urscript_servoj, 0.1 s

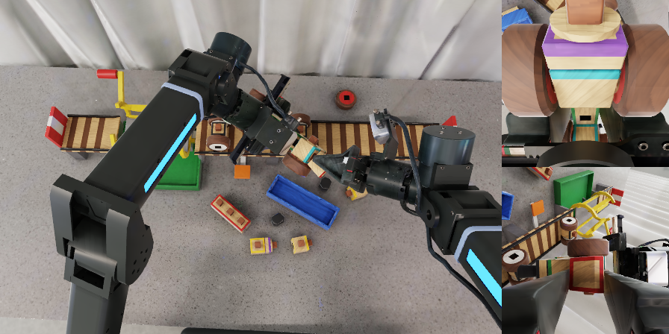R joints -1 90 47 -4 -52 31, 359 -114 265, 42 78 -46, -7 54 84, 31. L joints -23 139 121 -60 46 111, 424 -64 225, -15 -73 -66, 69 -56 46, 31. Camera 150 3 845, 33 1 -94, -1 -100 -1
servoj([-0.0098, 1.5693, 0.8233, -0.0767, -0.9075, 0.5425]) # right
rq_move(161) # right
servoj([-0.4013, 2.4231, 2.1154, -1.0411, 0.8087, 1.9454]) # left
rq_move(160) # left

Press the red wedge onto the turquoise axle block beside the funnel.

servoj([-0.0408, 1.6631, 0.9069, -0.1775, -1.0160, 0.3783]) # right
rq_move(254) # right
servoj([-0.4030, 2.4248, 2.1203, -1.0543, 0.8151, 1.9564]) # left
rq_move(255) # left
